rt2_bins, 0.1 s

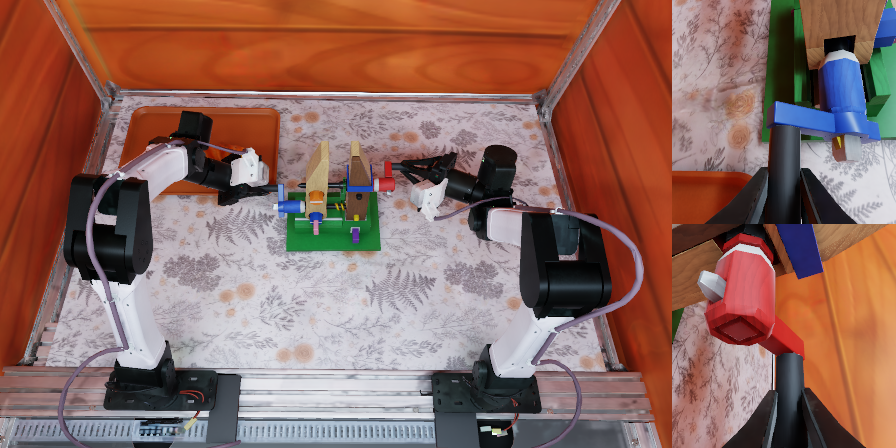R 419 -160 163, 49 85 -17, 35 -1 94, 14. L 407 140 92, 14 -74 -65, -98 -2 -19, 15. Camera -146 5 957, 48 -2 -88, 0 -100 3

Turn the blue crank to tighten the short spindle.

0 128 128 128 128 128 128 255 128 128 128 128 128 128 255
